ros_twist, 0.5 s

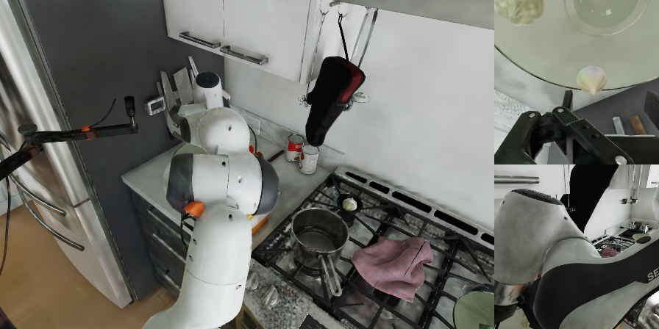R 526 604 207, 30 41 -86, -81 59 0, 73. Camera -117 -214 892, 56 53 -63, 70 -72 2

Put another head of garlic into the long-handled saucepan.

twist: {linear: {x: 0.001, y: 0.000, z: -0.001}, angular: {x: 0.00, y: 0.00, z: 0.01}}
gripper: {position: 0.073}
